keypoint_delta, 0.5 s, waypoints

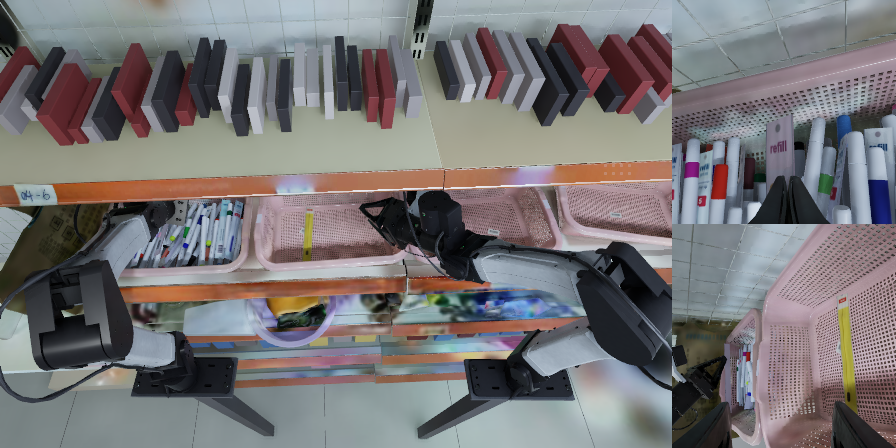R 66 700 482, -72 34 60, 41 91 -3, 47. L -398 748 552, -14 70 70, 97 24 -5, 3. Camera 867, -1 84 55, 100 1 0

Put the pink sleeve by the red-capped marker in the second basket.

R553481498541594502588543510 L695488488503484514518476523
